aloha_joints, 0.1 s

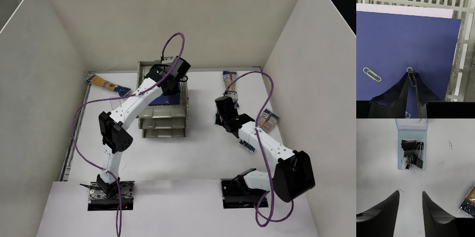R joints 25 72 47 -25 25 25, 308 -228 141, 71 -13 -69, -17 -99 1, 29. L joints -43 120 129 -68 -32 -40, 404 32 244, 67 9 -74, 13 -99 -1, 8. Camera -169 -6 968, 50 0 -86, -2 -100 -1
[-0.754, 2.089, 2.250, -1.186, -0.554, -0.706, 0.10, 0.428, 1.252, 0.829, -0.443, 0.435, 0.430, 0.34]

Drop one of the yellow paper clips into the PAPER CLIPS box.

[-0.755, 2.074, 2.259, -1.213, -0.547, -0.702, 0.04, 0.428, 1.252, 0.829, -0.443, 0.435, 0.430, 0.34]
